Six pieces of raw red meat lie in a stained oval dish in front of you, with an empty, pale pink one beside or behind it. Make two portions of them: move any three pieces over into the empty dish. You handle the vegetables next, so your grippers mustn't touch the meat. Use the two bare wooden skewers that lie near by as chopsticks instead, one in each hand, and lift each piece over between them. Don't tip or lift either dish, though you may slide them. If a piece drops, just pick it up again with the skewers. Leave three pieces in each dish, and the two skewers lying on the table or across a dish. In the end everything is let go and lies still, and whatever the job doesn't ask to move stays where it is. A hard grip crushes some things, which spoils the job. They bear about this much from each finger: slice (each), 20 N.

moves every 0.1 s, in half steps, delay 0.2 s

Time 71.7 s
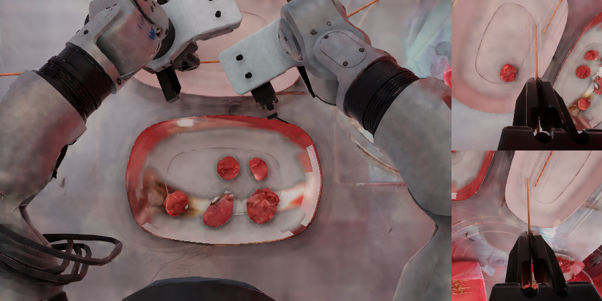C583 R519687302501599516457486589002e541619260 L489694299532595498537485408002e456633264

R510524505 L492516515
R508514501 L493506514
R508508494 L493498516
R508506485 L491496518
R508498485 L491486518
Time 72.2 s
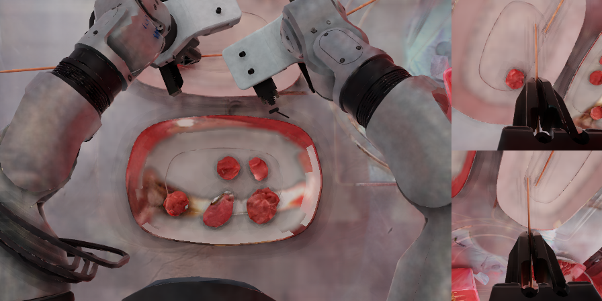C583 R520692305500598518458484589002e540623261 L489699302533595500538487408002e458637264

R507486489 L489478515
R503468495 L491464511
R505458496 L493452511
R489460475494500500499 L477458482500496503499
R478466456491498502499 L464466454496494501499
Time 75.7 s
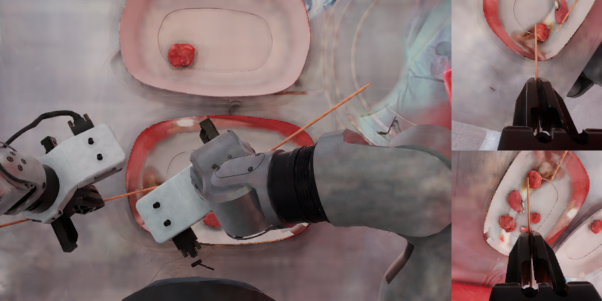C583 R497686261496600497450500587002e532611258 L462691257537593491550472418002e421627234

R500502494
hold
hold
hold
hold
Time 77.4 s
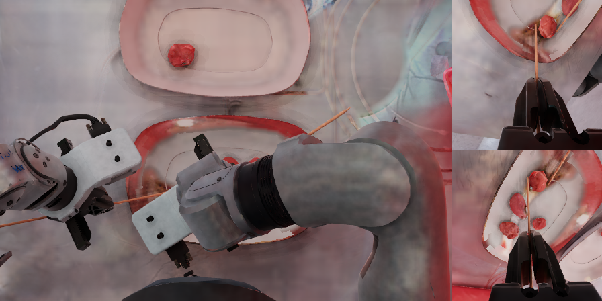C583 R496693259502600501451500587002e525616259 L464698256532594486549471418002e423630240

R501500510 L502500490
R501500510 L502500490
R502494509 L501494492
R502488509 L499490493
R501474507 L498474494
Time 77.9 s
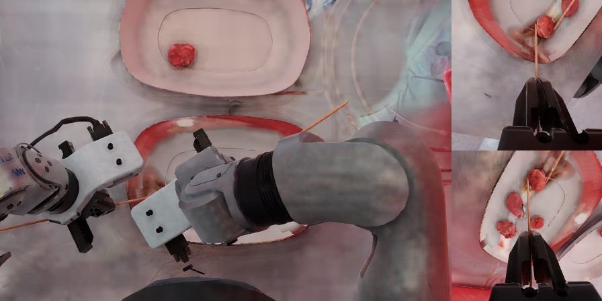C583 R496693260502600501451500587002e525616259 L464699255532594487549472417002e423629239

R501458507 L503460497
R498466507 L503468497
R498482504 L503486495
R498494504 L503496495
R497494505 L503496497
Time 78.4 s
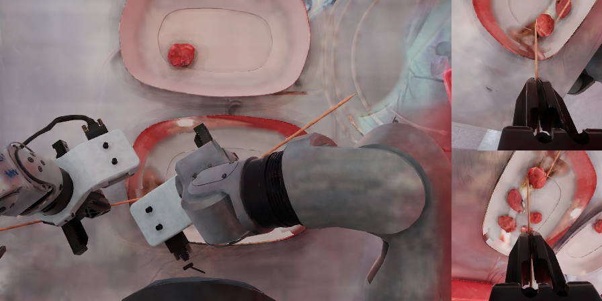C583 R496689261502600500452501587002e527613258 L463694255531594487549472417002e423628238

R498494507 L503496497
R498494507 L502496499
R500494506
R498496504
hold
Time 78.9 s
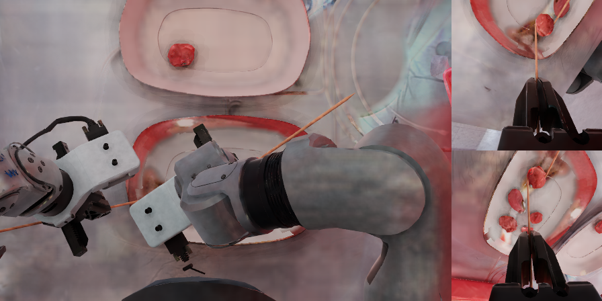C583 R496688260502600500451501587002e527613258 L464693255531594486549472418002e423628238

hold
hold
R500494503 L501496502
R501488504 L501490502
R503482510 L504484507
R504478515 L504480515
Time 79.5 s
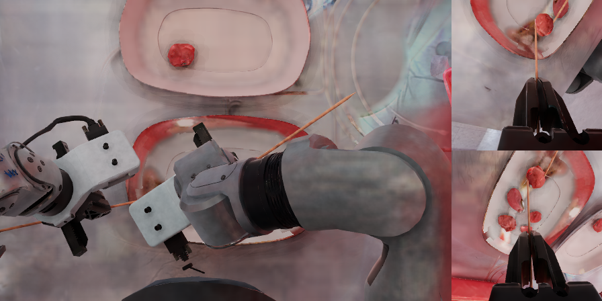C583 R496687261502600501451500587002e527612258 L464693255531594487549472417002e423627238

R506480526503500503499 L508480528501500502499
R511482535504502502499 L511482538503500500499
R515486542506504500499 L512486545503502500499
R516490547506502500499 L514488551504502502499
R515494552506502500499 L512492555507502502499
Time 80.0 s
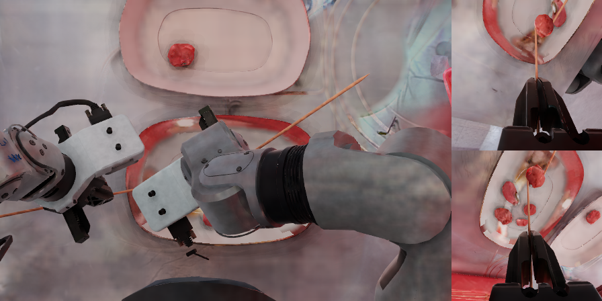C583 R498683265501600502453499588002e530609257 L465689259531594487548472417002e425626241

R517498554506502500499 L512494558507500502499
R520502549503504500499 L510498562507500502499
R523506546503504500499 L512498563510502502499
R522508544 L510498565510500502499
R522508544503504500499 L509498563510500502499
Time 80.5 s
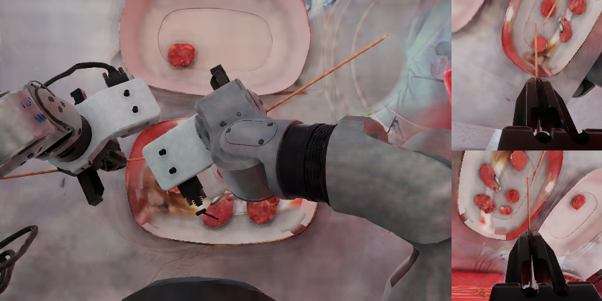C583 R500681276500600507455494589002e533609257 L469688269530594487545473415002e430626248

R522506547 L509498563510500502499
R524506547503504500499 L509496566510500502499
R522508547 L510496565510502502499
R523508546503504500499 L509496566511500504499
R523508549 L506496566511500504499
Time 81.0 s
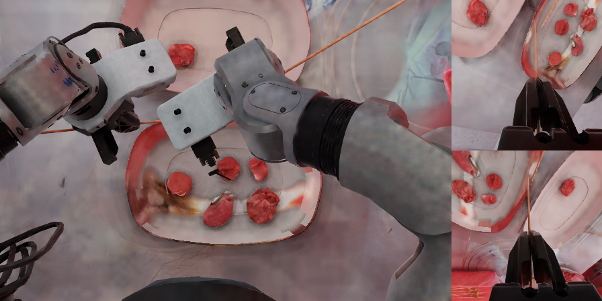C583 R503681285499600510457491590002e535611258 L472688279530595489544476413002e436626254

R523508546503504500499 L509498566511502504499
R523512546504504499499 L506502566511502504499
R522518544 L504506564511500504499
R523526543503504497499 L503514560510500502499
R522530542 L502522558508500504499
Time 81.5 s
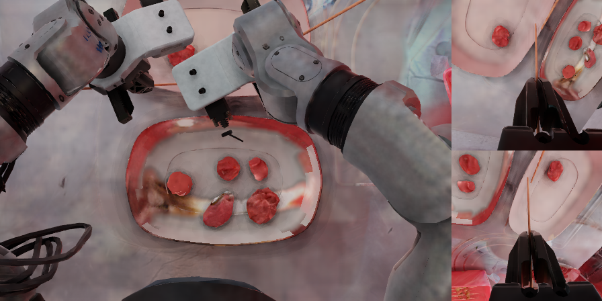C583 R507682296497599513459487590002e536615259 L476688290528595491541479411002e444628260

R520536536502504499499 L501530551508500504499
R519542531 L496534548510498505499
R517540523 L491530536508498504499
R513536512502502499499 L491526526508498504499
R511524504 L490514519508500504499
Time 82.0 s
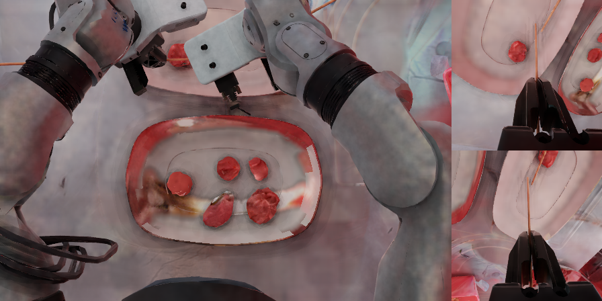C583 R509689304497599515461485591002e534623262 L479695300528596493540482410002e454634264

R510516499 L490504516507500505499
R509510492 L491496521505500503499
R510510484 L490494522504500505499
R510500484 L490486522504498505499
R505488488 L487478519505498506499
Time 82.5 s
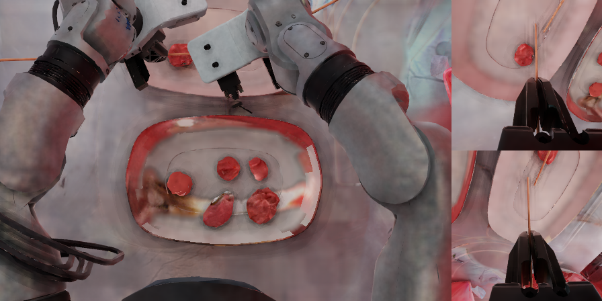C583 R510692305496599516461484591002e534626262 L479698302528596495540483410002e456637264

R503470495 L487464516505498503499
R505460496 L489452515505500503499
R505460469496500498499 L487458482504498502499
R504468442493500498499 L487468451502496499499
R502476428492500499499 L493476430499496496499
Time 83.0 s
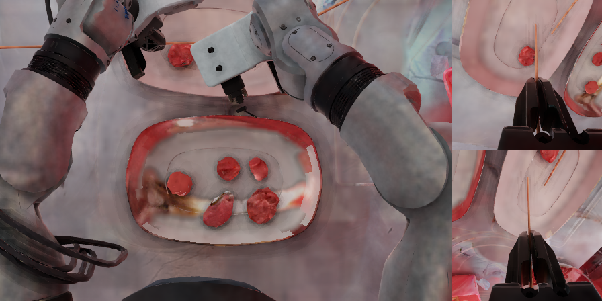C583 R511688303497599516461484591002e536621261 L478692304529596495540483410002e456634264

R498486420490500498499 L512482422499500493499
R500490419490500501499 L507484421499498493499
R503492417490500501499 L503486417501498492499
R501496439492498499499 L509490443500502494499
R500500438493498498499 L508498441500502494499
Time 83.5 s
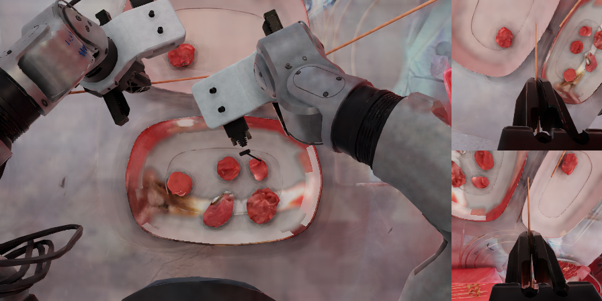C583 R512682289498599511462489592002e541612257 L475688289533594496544481412002e440628257

R501504433492500499499 L502504438500498494499
R503504419492500499499 L500506419498496491499
R502504438492500499499 L505502444499498493499
R502508438493500498499 L505508444500500494499
R502512438493500501499 L503514445502498493499
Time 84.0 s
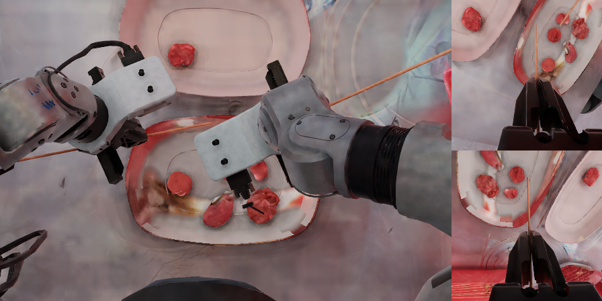C583 R513681275498600506462493592002e544608254 L475688274538592495545477414002e431628250

R503514435492500499499 L501518439501498492499
R505512444493500498499 L504514449501498492499
R503510461 L506510466
R503508466 L502510475
R503508469494500500499 L502512477500498497499
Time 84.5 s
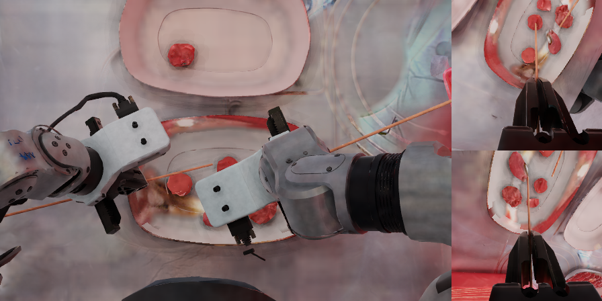C583 R513683263498600503462496592002e545607253 L475691262542590495545474415002e425629243

R503510469 L498512479
R502508475 L499510483
R505510478 L500510487
R505510478 L498510488502498499499
R505510478 L497508490
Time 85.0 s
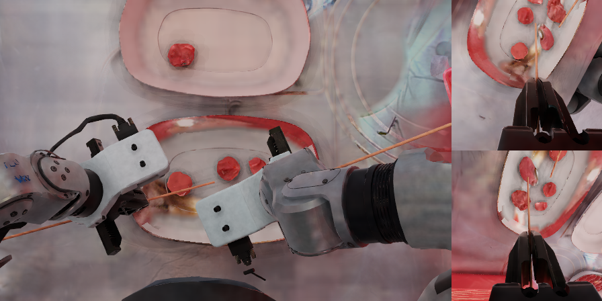C583 R513684259498600502462497593002e544607253 L475692257544590495545473415002e423630240

R505510478493500498499 L497508490
R505510478493500498499 L498508491
R504508481493500498499 L498508494
R504508483493500498499 L497506500
R505508488 L496504501
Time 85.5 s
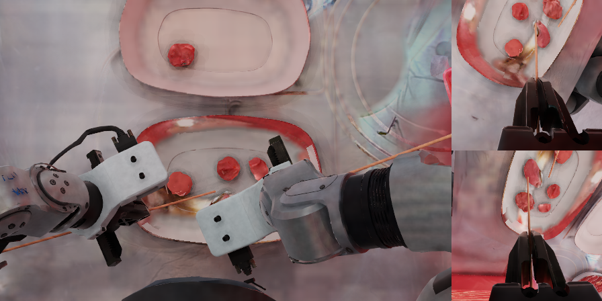C583 R513684257497600502462497593002e544607254 L476694254545589495545472415002e422630238

R505508490 L496504501
R505508490 L496504501
R504508489 L498504501
R504506492 L498504501
R503504495
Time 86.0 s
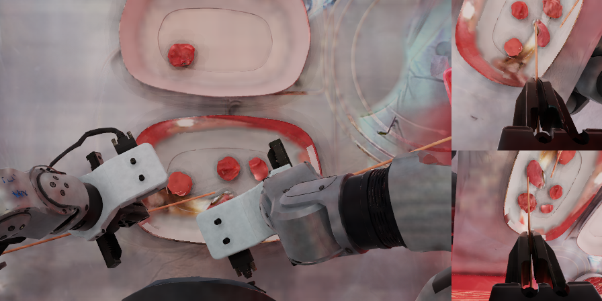C583 R513685256498600501462498593002e544607254 L475694254545589495545473415002e422630238

R503502497
hold
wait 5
R500512497502504506499 L496506498498508504499
R502526496503508510499 L492512496498514513499
R500534497502506509499 L490524498496510511499
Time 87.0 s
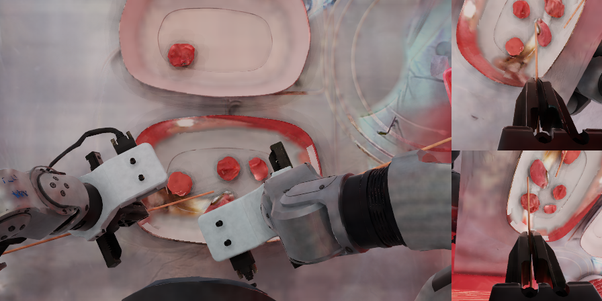C583 R514686255498600500463500593002e544608254 L475694254545589496545473415002e422631238

R500536500 L491532505501504507499
R498528504 L494530508
R496520508 L498520507
R493510511 L501510504
R495506512 L503504497
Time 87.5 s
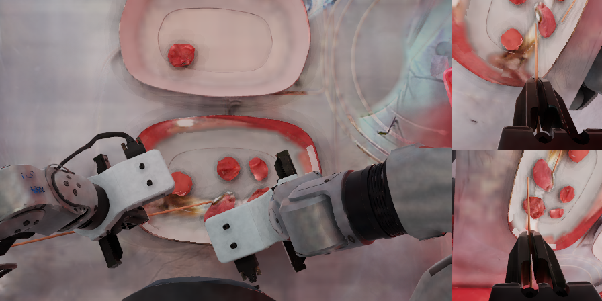C583 R514693253494600499466499594002e545614257 L474700253540591491541474413002e423633241

R493504514 L505500496
R493504511 L504500492
R492504509 L505498496
R492502506504502502499 L503498503498502501499
R490502506 L501496510500504506499
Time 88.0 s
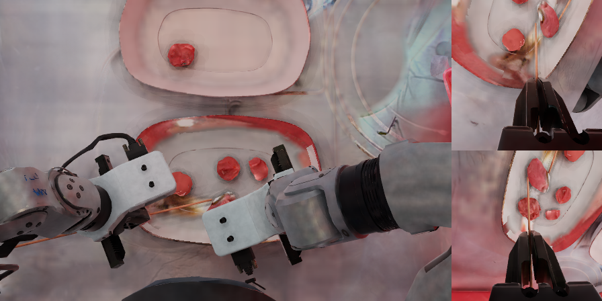C583 R513694255494600500466498594002e544615258 L475701253539592493541476412002e424633242

R488502505505504503499 L499494517501506507499
R484502506504504505499 L498494520502506509499
R485502507505504506499 L498494520502506509499
R484502509505504506499 L498494520502506509499
R482502510505504506499 L498494520502506509499
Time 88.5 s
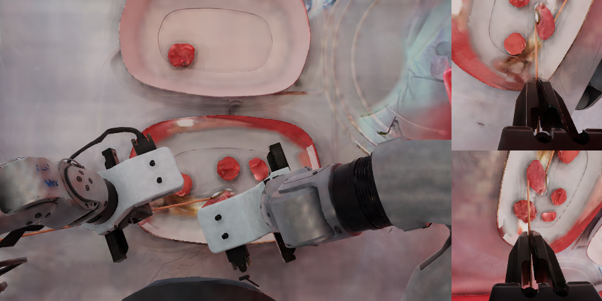C583 R512695256493600503467495594002e543616258 L475700254536593492538477410002e425633244

R482500510504502505499 L499494517501506507499
R484500509504502505499 L497494515501504507499
R487498506504502505499 L496496511
R490498506 L496496508
R490496498 L499498511
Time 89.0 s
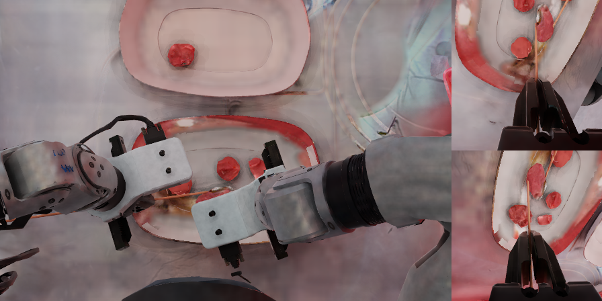C583 R510696258491599505470492595002e542617259 L476699258531595491534480408002e428633248

R491496492 L499498517
R491488489 L500488516
R494478492 L499480514
R505464496 L499466508
R514452504 L498456501
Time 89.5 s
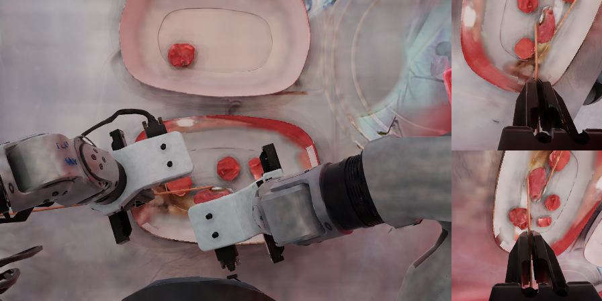C583 R509695257490599506472491595002e542617259 L476699259530595490534480408002e429632249

R511466504 L499466498
R500482500 L500482497
R494492502503496500499 L502494499
R495492504 L501494502
R495494504 L501494502
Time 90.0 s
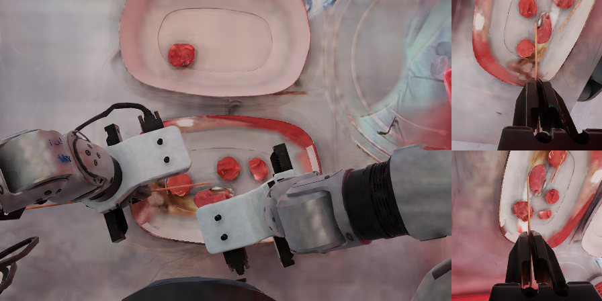C583 R511690256490599505473492596002e545613256 L475693260529595491535481408002e429629248

R494494505506496500499 L500494503
R497496505 L500496503
R498496504
hold
hold
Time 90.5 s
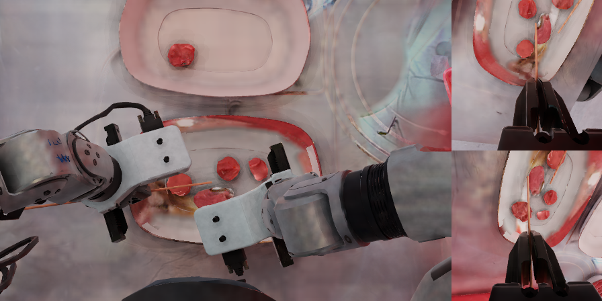C583 R511689256490599506471491595002e545612256 L475693260530595491535481408002e429629248

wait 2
R507508496498508510499 L500500503503506503499
R515516493496514517499 L501500504505512506499
R517522489496516519499 L501500504508516509499
R511518488496508511499 L500500503505512506499
R509514489495506510499 L500500503505510506499
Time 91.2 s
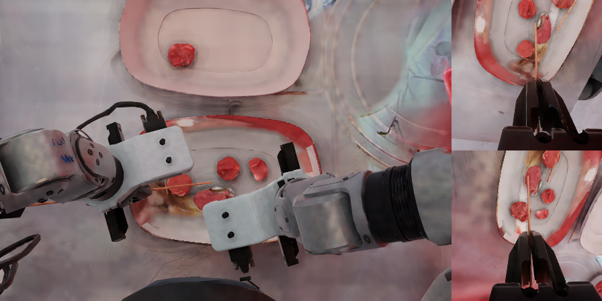C583 R512690257484598507477489597002e550613255 L475692260528596491532482407002e430629249

R509514489495506510499 L498502504505508506499
R511516488495508510499 L500502503505510506499
R508516485494506508499 L500502503504510505499
R508516488495508510499 L500500503504510505499
R510516487495508510499 L500500503504508505499
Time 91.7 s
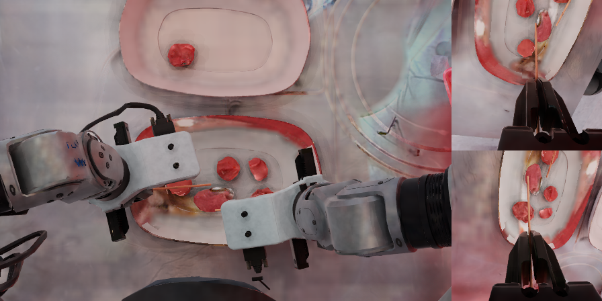C583 R514692256477597507484489598002e556616253 L475692260524597492527486405002e431628250

R507514486495506507499 L500500503504508505499
R504510489495502504499 L501502502503506503499
R502508490
R502506490
R504508489
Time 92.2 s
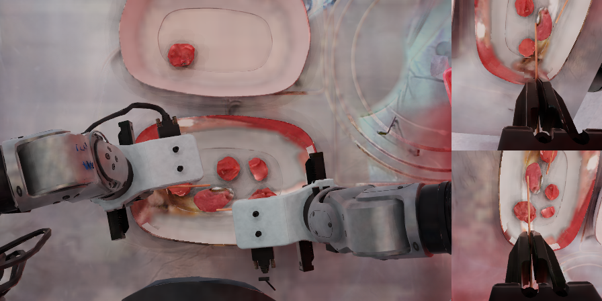C583 R515693255472596508489489599002e560618251 L475692261521598493522488403002e432628251

R504508489
R502506493
R499502496
hold
hold
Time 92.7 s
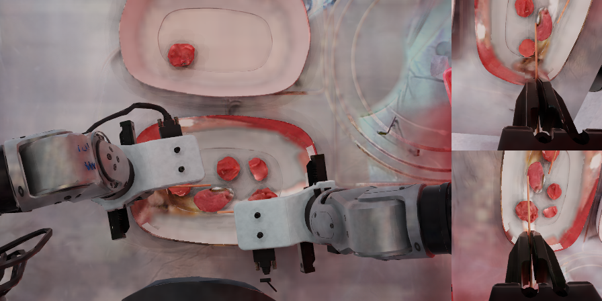C583 R515694254471596507490490599002e560619251 L476692261521598493521489403002e433628252

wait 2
R502516499501500502499 L498516501
R502532499501502504499 L497530503502498499499
R500532503 L498532504
R499520508 L500522506
R499508508 L501510504
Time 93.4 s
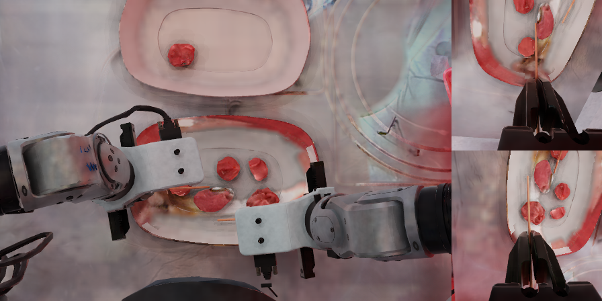C583 R515698252470595505490492599002e561621251 L475695261520598493521489403002e432629252

R500502506 L501504502
R499500508 L500502497
R499500511 L501502492
R499500514 L500502487
R499498514 L500500484
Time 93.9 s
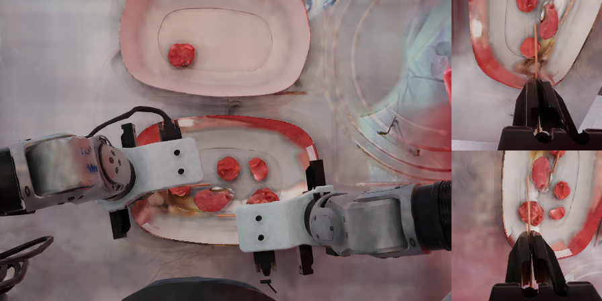C583 R515699254470595506491491599002e561623252 L475697261520598495521490403002e432631252

R500498513 L500500487
R499498511 L499500490
R501492510 L499494493
R501486507 L499488496
R498470507e496470493 L500474497
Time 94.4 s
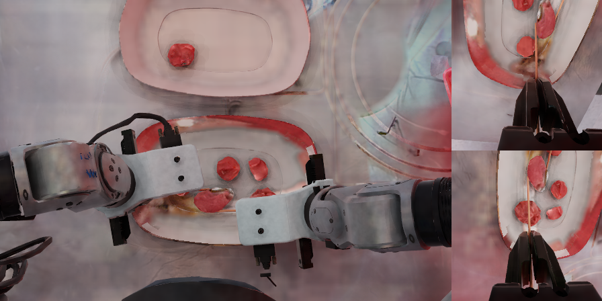C583 R515700255470595506491491599002e560623252 L475697260520598495521491403002e432631252

R497458505e498460488 L500462497
R498470501 L500472494
R502486499 L501488492
R500496503 L500498494
R500496506 L500498497
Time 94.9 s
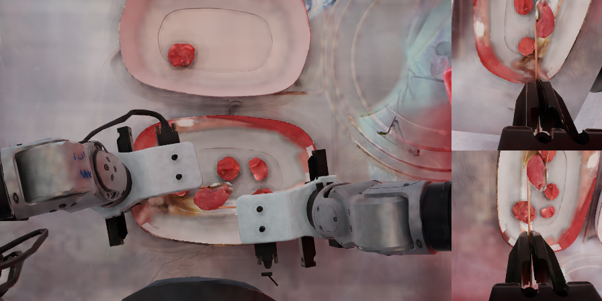C583 R515694256470595507491490599002e561618250 L475692260520598495521491403002e431628251

R498496507
R498496507
R500496506
R500498503
hold
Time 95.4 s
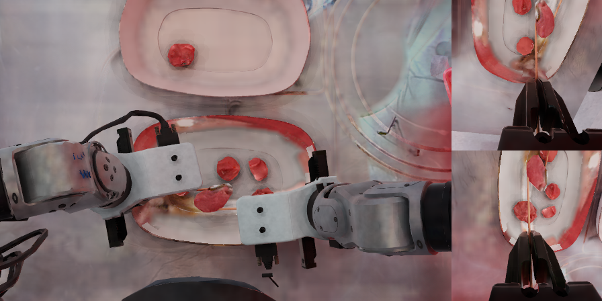C583 R515694255470595506490491599002e561618250 L475692259521598495522490403002e431628251

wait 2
R500494503 L500494500
R500488506 L500488500
R500490503 L500490500
R498494501 L500496500
hold
